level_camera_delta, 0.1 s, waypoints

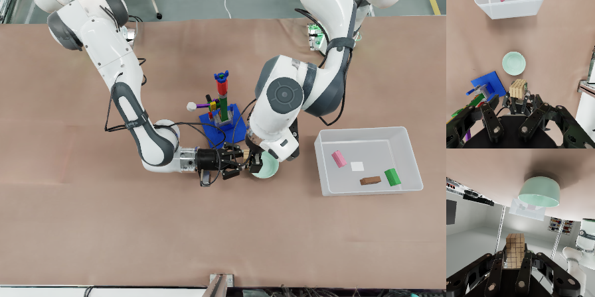R 57 842 272, 100 -1 -2, 2 26 97, 36. L 55 782 272, -13 99 1, -2 1 -100, 85. Camera 1022, -3 94 35, 100 4 0

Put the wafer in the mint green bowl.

R499500498572499498464 L501501498499500500501
